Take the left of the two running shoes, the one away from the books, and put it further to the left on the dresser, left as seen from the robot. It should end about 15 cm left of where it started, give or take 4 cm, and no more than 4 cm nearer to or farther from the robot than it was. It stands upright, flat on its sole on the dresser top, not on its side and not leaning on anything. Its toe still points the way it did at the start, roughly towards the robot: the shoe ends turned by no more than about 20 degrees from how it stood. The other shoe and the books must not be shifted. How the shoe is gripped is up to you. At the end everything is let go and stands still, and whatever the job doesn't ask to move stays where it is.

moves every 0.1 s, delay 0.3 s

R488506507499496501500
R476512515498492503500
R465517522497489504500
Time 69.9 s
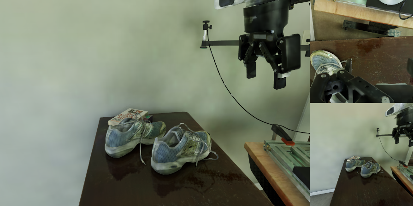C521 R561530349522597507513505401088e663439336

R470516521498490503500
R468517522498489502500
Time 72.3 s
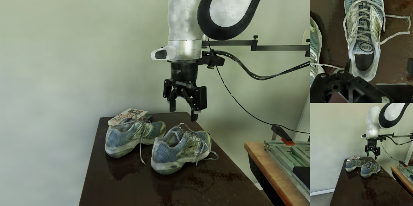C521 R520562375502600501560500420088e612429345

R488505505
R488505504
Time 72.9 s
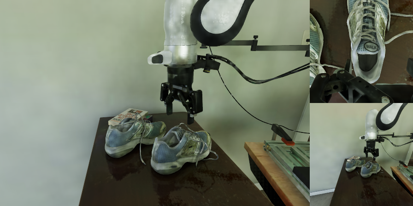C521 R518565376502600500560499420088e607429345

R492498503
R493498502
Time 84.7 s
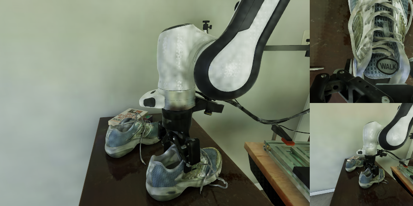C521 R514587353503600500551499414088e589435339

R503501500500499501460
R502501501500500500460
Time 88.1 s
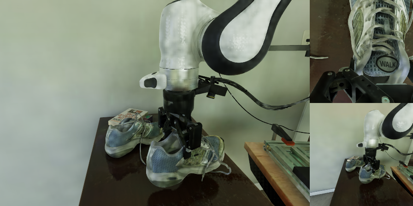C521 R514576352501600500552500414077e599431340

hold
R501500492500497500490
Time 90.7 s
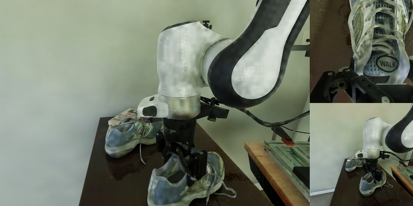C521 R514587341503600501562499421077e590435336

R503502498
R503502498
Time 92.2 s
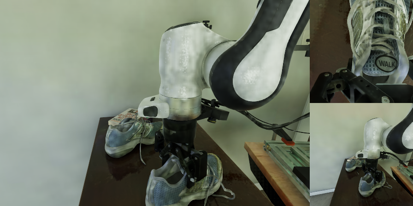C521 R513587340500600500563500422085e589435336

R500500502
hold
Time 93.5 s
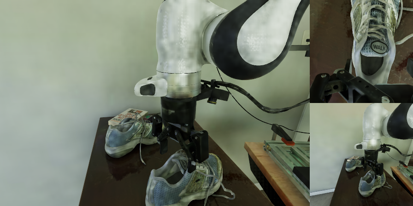C521 R512572339500600499564499423088e601431338

R508499505502502498500
R507500505502502498500
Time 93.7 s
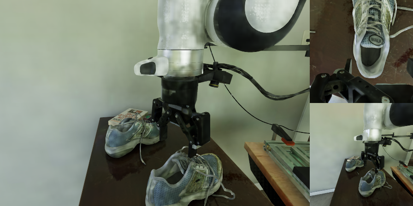C521 R512565339499600498564499423088e607429339

R505498503
R503497501
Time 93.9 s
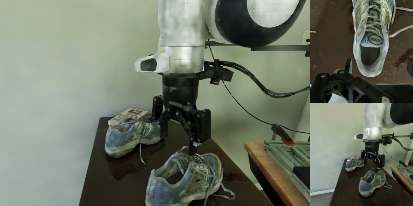C521 R512564339499600498564499423088e608429339

R501497499
R500497499
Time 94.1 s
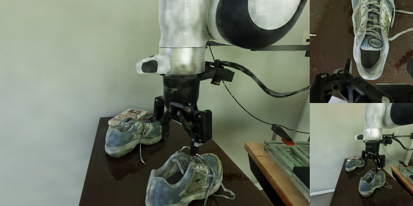C521 R513565340500600499563499422088e608429340

R500497498
R500498498
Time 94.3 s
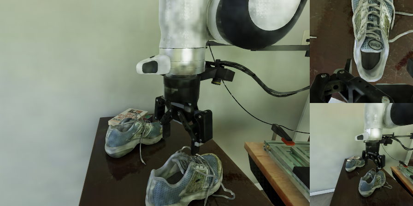C521 R514565340501600500562500422088e608429340

R500499498
hold
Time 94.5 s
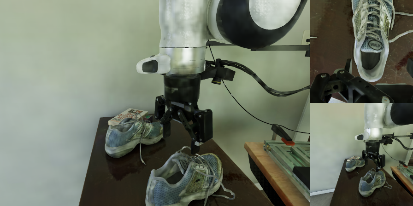C521 R514564340501600500562500422088e609429340

hold
hold
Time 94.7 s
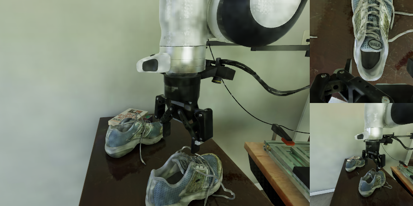C521 R513564340501600500562500422088e609429340

hold
hold
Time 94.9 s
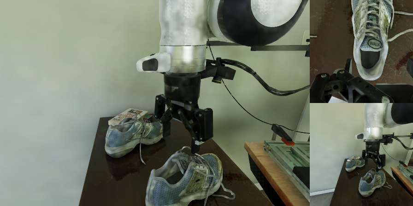C521 R513564340501600500562500422088e609429340

hold
hold
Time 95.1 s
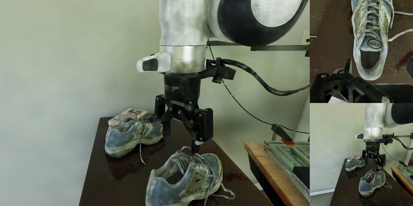C521 R514564340501600500562500422088e609429340

hold
hold
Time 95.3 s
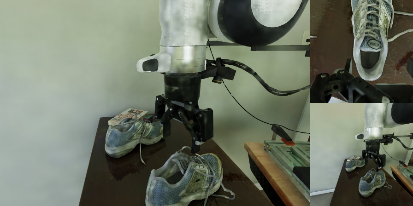C521 R514564340501600500562500422088e609429340

hold
hold
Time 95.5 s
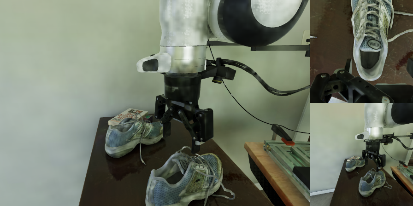C521 R514564340501600500562500422088e609429340

hold
hold
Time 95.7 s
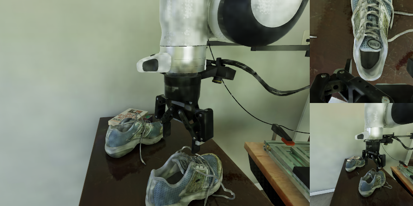C521 R514564340501600500562500422088e609429340

hold
hold
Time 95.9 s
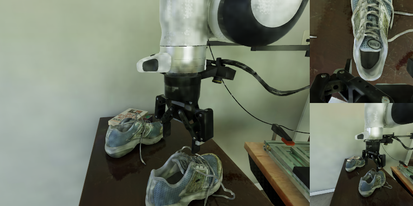C521 R514564340501600500562500422088e609429340

done
